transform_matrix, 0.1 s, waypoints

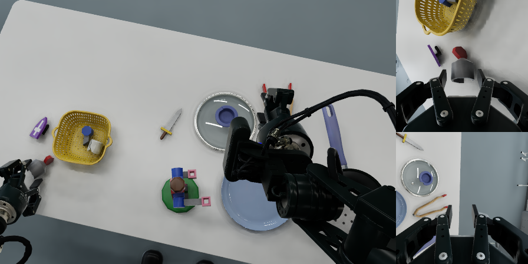R 458 -104 348, 68 18 -71, 72 1 69, 37. L 290 420 37, 67 10 -74, -65 -39 -65, 58. Camera 205 -28 992, 27 5 -96, 19 -98 0
right matrix: -0.128 0.722 0.680 0.458 0.984 0.006 0.180 -0.104 0.126 0.692 -0.711 0.348; gripper: 0.037
left matrix: 0.355 -0.652 0.670 0.290 -0.914 -0.393 0.102 0.420 0.196 -0.649 -0.735 0.037; gripper: 0.058

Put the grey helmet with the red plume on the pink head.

right matrix: -0.124 0.719 0.684 0.458 0.984 0.002 0.177 -0.104 0.126 0.695 -0.708 0.348
left matrix: 0.369 -0.645 0.669 0.292 -0.908 -0.404 0.112 0.422 0.198 -0.649 -0.735 0.032; gripper: 0.059
